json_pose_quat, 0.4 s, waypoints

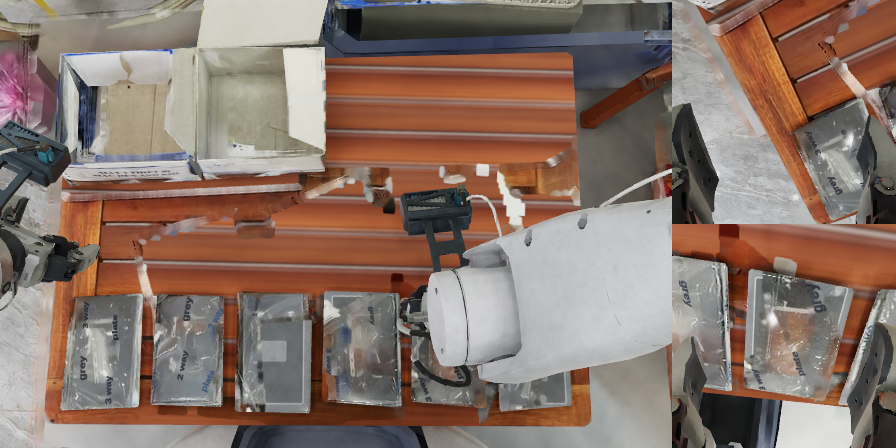R 297 -80 82, 18 5 -98, 18 -98 -1, 85. L 336 339 127, 39 -15 -91, -34 -94 0, 85. Camera 166 31 988, 23 2 -97, 7 -100 0
{"right": {"position": [0.297, -0.080, 0.082], "rotation": [0.016, -0.992, -0.090, -0.091], "gripper": 0.085}, "left": {"position": [0.336, 0.339, 0.127], "rotation": [0.038, 0.961, -0.171, 0.212], "gripper": 0.085}}

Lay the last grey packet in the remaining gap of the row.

{"right": {"position": [0.345, -0.166, 0.112], "rotation": [0.027, -0.974, -0.142, -0.172]}, "left": {"position": [0.335, 0.339, 0.127], "rotation": [0.038, 0.962, -0.171, 0.211]}}
